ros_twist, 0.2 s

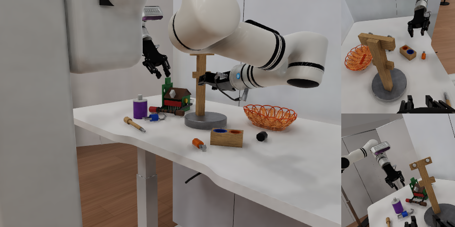R 292 -102 161, 36 90 -23, 85 -42 -31, 36. L 361 150 166, -4 -68 -73, -99 13 -7, 31. Camera -362 -607 282, 69 68 -24, 70 -71 0

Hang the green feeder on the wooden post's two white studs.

right_twist: {linear: {x: -0.060, y: 0.007, z: -0.006}, angular: {x: 0.62, y: 0.22, z: -0.23}}
right_gripper: {position: 0.036}
left_twist: {linear: {x: 0.059, y: 0.053, z: -0.005}, angular: {x: 0.42, y: -0.32, z: -0.49}}
left_gripper: {position: 0.030}
